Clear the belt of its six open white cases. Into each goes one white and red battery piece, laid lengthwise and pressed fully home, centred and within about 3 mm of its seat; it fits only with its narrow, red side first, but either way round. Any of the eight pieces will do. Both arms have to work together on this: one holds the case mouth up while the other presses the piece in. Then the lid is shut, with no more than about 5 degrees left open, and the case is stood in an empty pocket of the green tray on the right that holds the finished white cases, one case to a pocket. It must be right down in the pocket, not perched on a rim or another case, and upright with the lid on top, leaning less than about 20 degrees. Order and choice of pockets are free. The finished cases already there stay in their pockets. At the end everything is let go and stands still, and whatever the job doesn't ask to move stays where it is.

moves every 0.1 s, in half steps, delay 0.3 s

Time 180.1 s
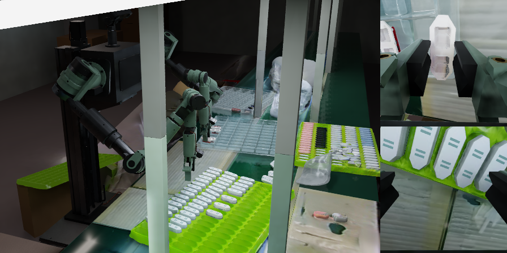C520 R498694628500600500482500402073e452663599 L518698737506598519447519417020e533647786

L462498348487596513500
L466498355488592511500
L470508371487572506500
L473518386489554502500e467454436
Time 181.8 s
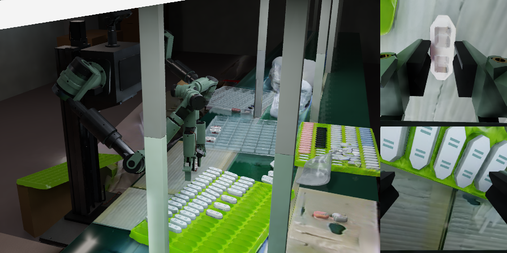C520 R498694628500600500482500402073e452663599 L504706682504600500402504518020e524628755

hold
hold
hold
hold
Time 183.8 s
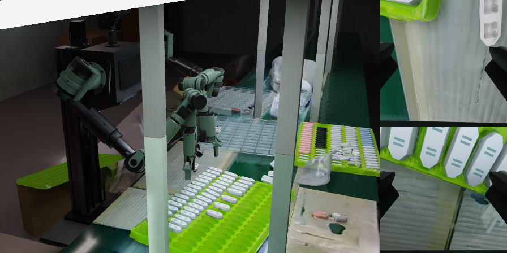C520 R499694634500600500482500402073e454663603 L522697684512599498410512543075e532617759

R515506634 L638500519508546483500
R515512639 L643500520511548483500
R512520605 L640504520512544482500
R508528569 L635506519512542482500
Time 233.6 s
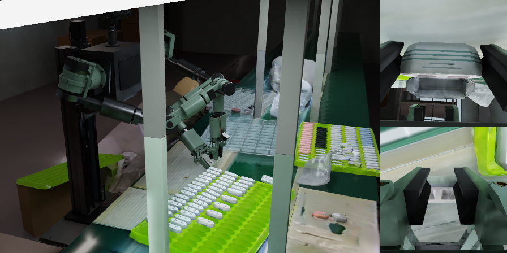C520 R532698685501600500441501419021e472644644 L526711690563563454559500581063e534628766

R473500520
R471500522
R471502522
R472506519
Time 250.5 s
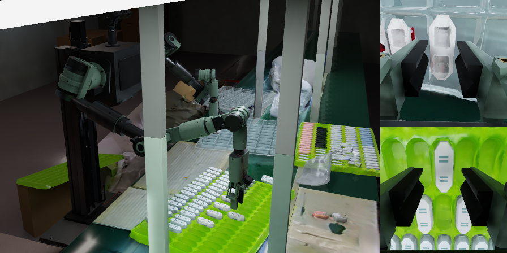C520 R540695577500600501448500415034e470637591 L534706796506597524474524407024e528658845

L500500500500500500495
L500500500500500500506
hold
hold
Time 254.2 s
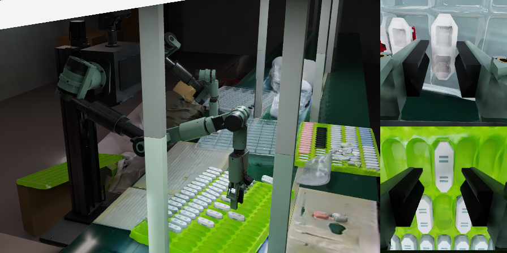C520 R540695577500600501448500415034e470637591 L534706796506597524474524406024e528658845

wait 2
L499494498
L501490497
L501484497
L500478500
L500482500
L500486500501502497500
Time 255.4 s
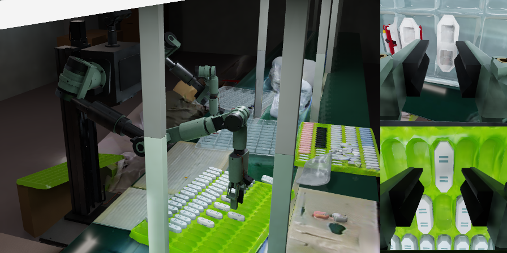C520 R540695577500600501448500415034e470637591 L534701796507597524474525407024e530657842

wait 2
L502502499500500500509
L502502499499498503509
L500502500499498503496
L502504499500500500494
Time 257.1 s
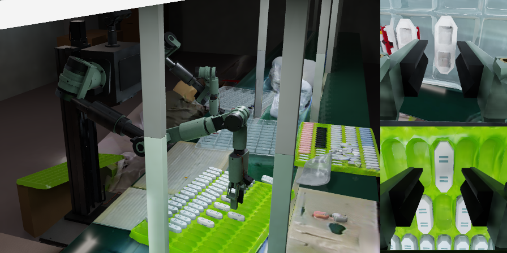C520 R540695577500600501448500415034e470637591 L534702796506597524474524406033e529657843

L500500500500500500494
hold
hold
hold
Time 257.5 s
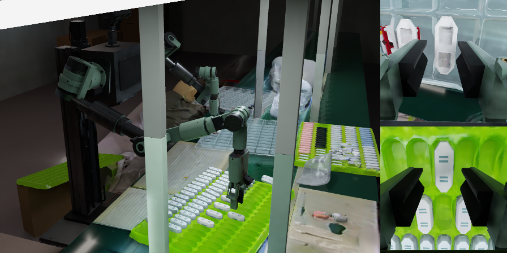C520 R540695577500600501448500415034e470637591 L534702796506597524475524406027e529657843

hold
L499496498
L499492498
L500494500
L499500498
L500504500
L498508501
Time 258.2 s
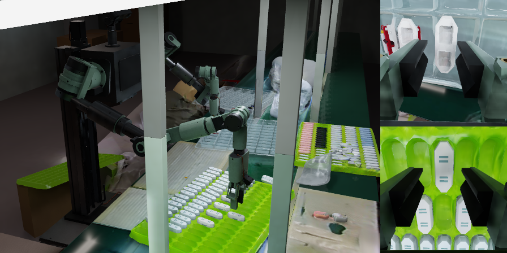C520 R540695577500600501448500415034e470637591 L534702796506597524475524406027e530657842

L498506501
Le504492507
Le505492504
hold
hold
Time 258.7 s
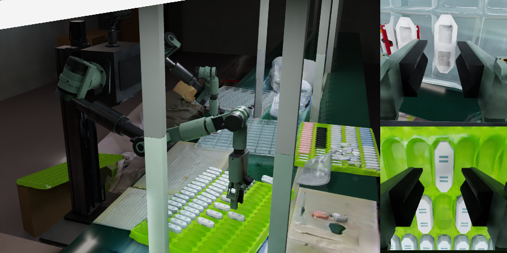C520 R540695577500600501448500415034e470637591 L534703796506597524475525406027e529657843

hold
L500506500501500497500
L500514500
L499516498
L499514498
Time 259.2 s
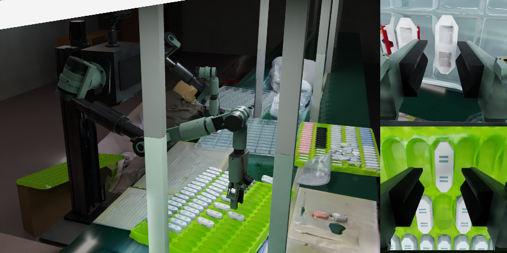C520 R540695577500600501448500415034e470637591 L534703796507597524475525406027e530657843

L500506500
hold
hold
hold
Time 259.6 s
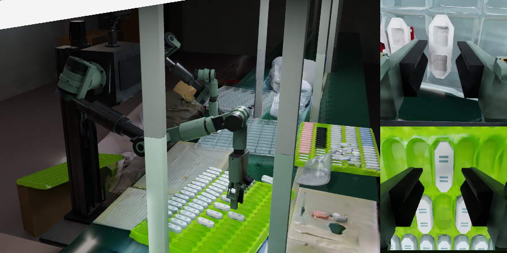C520 R540695577500600501448500415034e470637591 L534705795507597524475525406027e529657844

L500490500
L501480497
L501480497
L501484502498500501500
L501496502
L500506500
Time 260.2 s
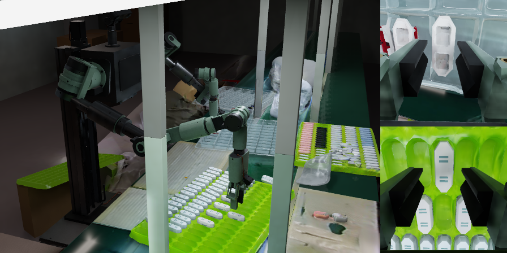C520 R540695577500600501448500415034e470637591 L534703795507597524475525406027e530657843

L500504500
hold
hold
hold
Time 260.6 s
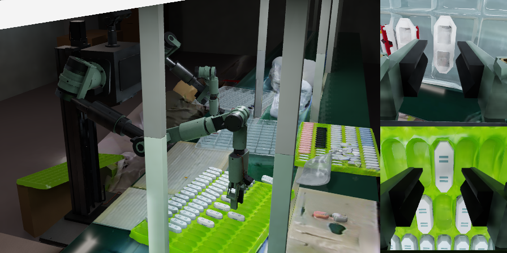C520 R540695577500600501448500415034e470638591 L534702795506597523475524406027e530656843

R500498526504492499500 L498500501504500499495
R501496552508484497500 L498500501506500498495
R503494592513470494500 L501498502511500498491
R505492624516460492500 L502498503517500496491
R506494643519456490500 L501496502518500495491
R504496651521452488500 L501496502518500495493e521486462
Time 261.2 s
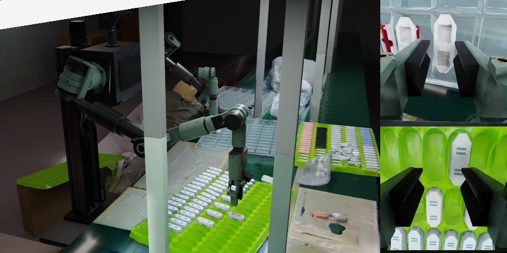C520 R540694588502600506460506409034e469640595 L534702796507596528475529407020e531656840

R503498654521452484500 L501496502518500495494e523480466
R506500654519454482500 L502496503520500494495
R503502654519454482500 L502498503518502495495
R503500654518454481500 L501498502518502495500
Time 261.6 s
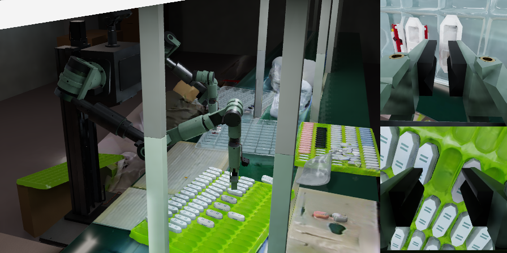C520 R541692620507597522496522403034e469647606 L534702796511591540477542412005e533656832

R505500648516456477500 L500502500514500496500e519478475
R505500641516460477500 L501506497509500499500e526470488
R502500645517460475500 L503508498
R504498651517458472500 L499510496502500499506
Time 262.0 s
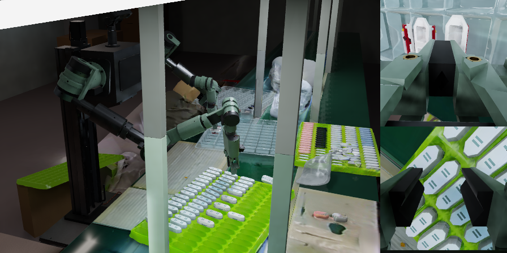C520 R542692652510592538534533412034e467652618 L534702797514585551478553418000e535654825

R503500654515458471500 L498508494
R505500655515460468500 L498506494e514482496
R505500655516460466500 L497506492e516478495
R502500652514462467500 L499504491
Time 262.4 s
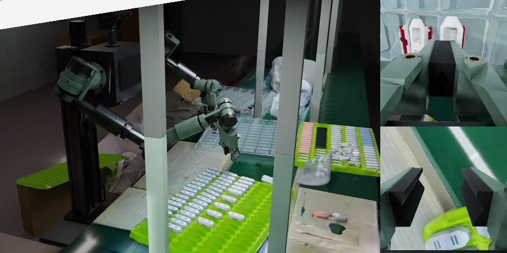C520 R544692684515584553566531432034e463657631 L534704796514584553478555419000e538651824

R502502648514466467500 L498506489
R502506640514468467500 L497508488
R503514628512474471500e494500530 L498508489
R504516618508478473500e500494526 L498504494e510488493
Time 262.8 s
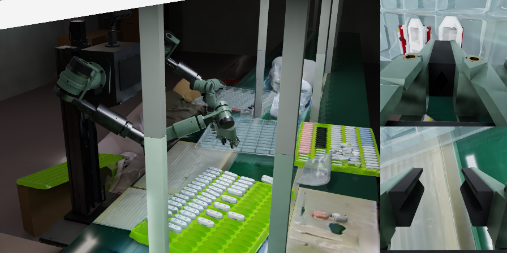C520 R545692713518574564587518455034e461659641 L534704795514583554478556420000e539649823

R503516573503486483500 L498496494e513482494
R502510535502496496500 L501488494
R501504512 L502480499
L502476503
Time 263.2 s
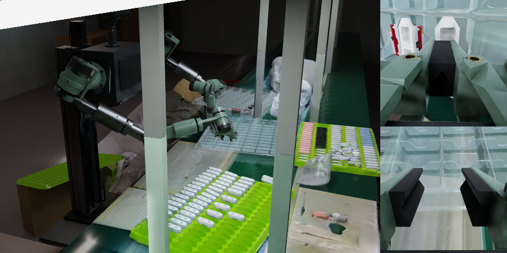C520 R545696739519565573596501474034e459659649 L533705793514584553478555419000e540648821

Re508500483 L502472503489500502540
Re510500479 L501466504479500504540e519468550
L509472503454498511532e510462616
L518480498434498517512
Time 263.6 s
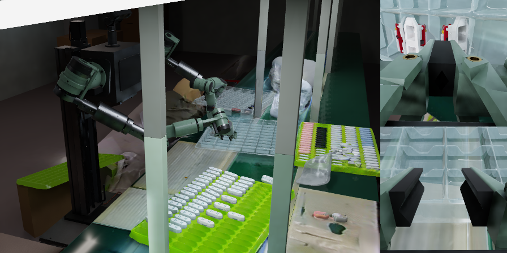C520 R544696743519564574597501475034e459658650 L533701793513586550478551417008e541645826

L518490502427496517500
L517498503426498518500
L499506513439496516500
Re509498482 L475514517451494516500e370492641
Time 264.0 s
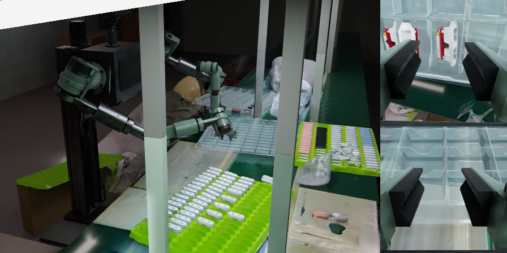C520 R545696742519565574597500475034e460658648 L535696791501600506473507404040e535638855

Re508498480 L479514512472496512500e414504576
L484516508490496507500
L493508500
L494506502
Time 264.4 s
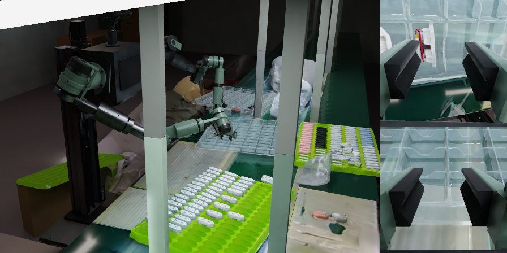C520 R545696742519565574597500475034e460658647 L534697792493595470474470408040e516635887

hold
hold
hold
hold
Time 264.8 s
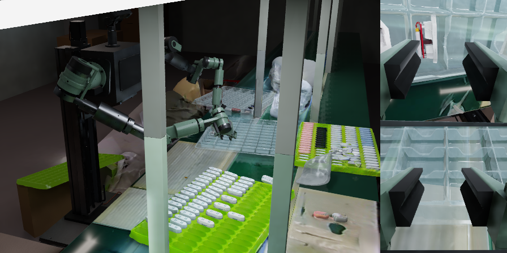C520 R545696742519565574597500475034e461658646 L533698793491594467476466409040e512635890

hold
R506510506
R511518512
R511522517502498499500
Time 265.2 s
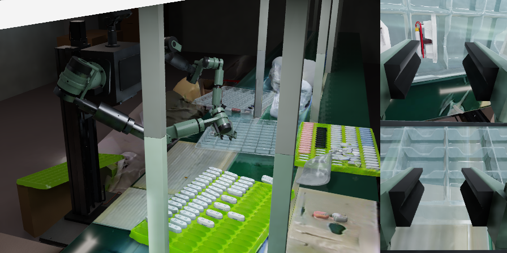C520 R545696742519565574597500475034e461657646 L533698793491594467476466409040e512635890

R512526518
R508524512
R503522505
R501520502
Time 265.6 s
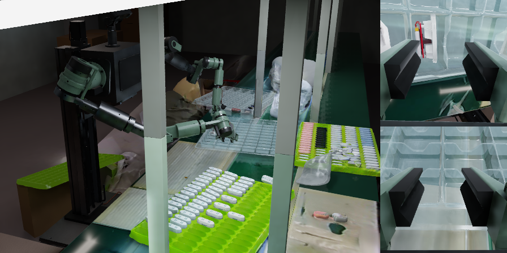C520 R547702745519564574597500475034e462656648 L533698792491594467476466409040e512635890

R499518503
R498510501500500500492
R500504500500500500492e503500491
R500502500500500500484e505500489
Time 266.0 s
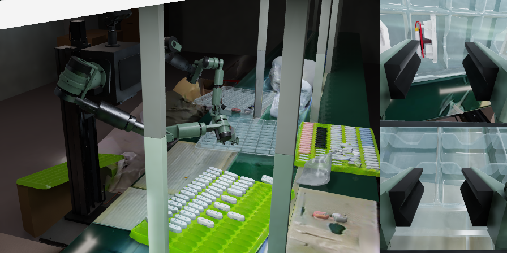C520 R548706745519564574597500475034e462655649 L533698792491594467476466409040e512635890

R501502497500500500484
R500498500500500500485
R500500500500500500490
R500500500500500500493
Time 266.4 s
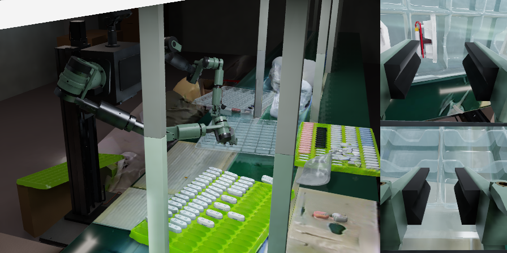C520 R548707746519564575597500475014e462655648 L533698792491594467476466409040e512635890

hold
R501500497
R499500496
R499500496
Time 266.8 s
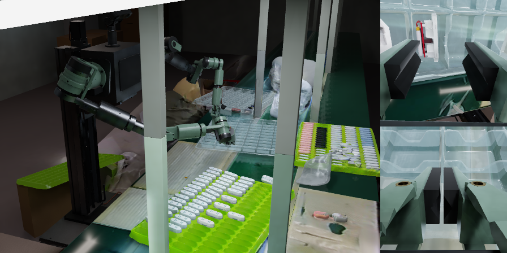C520 R548707746519564574597500475002e462655648 L533698792491594467476466409040e512635890

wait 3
L501504483
L498508465
L496510455
L496510447
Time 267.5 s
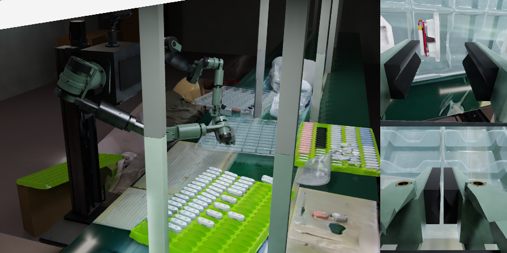C520 R548706745519564574597500475002e463655648 L533698792491594467476466409040e512636889

L498512461
L499514477
L501510494
L503504505
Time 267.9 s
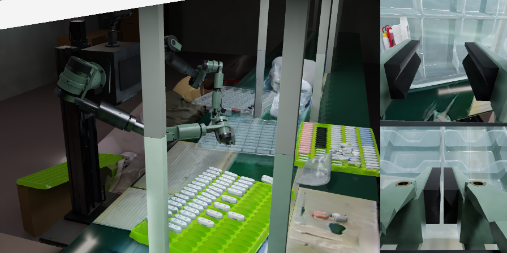C520 R548706745519564574597500475002e463655648 L532701782491594467476466409040e517641882

L501502504
hold
hold
hold
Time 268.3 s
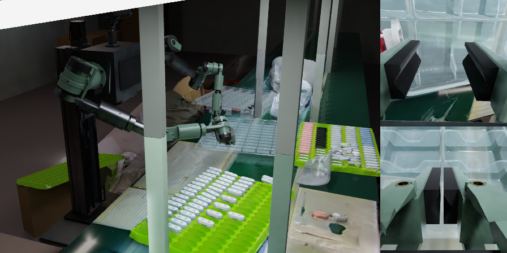C520 R548706745519564574597500475002e463655648 L532703782491594467476466409040e517643880

L502502499
L502506499
L501508502
L499508503
L499504506
L499502510
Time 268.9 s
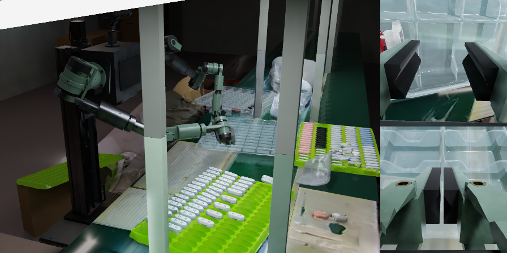C520 R548706745519564574597500475002e463655648 L532703782491594467476466409040e517643880

L498502511
L498502511
L499504503
L501504497
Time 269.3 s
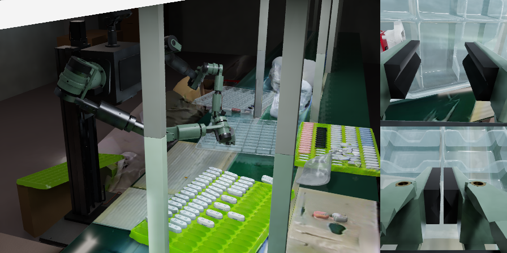C520 R548706745519564574597500475002e462655648 L532704783491594467476466409040e516643882

L500504500
L501504504e490512499
L500500507e491510501
L499496506
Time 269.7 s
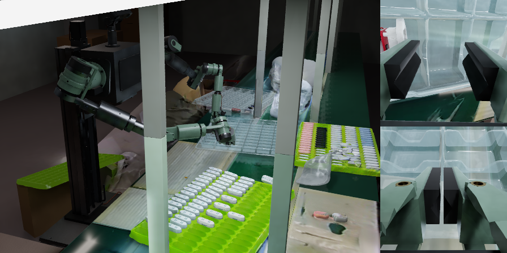C520 R548706745519564574597500475002e462655648 L532704784491594467476466409040e515643882

L499494506
L500492507
L501492509
L502494511
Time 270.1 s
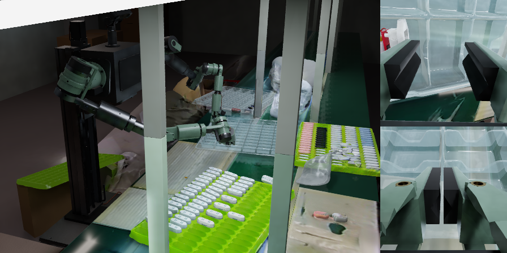C520 R548706745519564574597500475002e462655648 L532704784491594467476466409040e514644883

L502496511
L502496511
L502498511
L504500509
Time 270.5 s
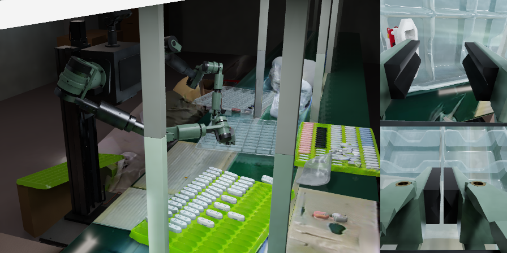C520 R548706745519564574597500475002e462655648 L532702786491594467476466409040e513642884

L502498506
L501498504
L501490502
L500482500
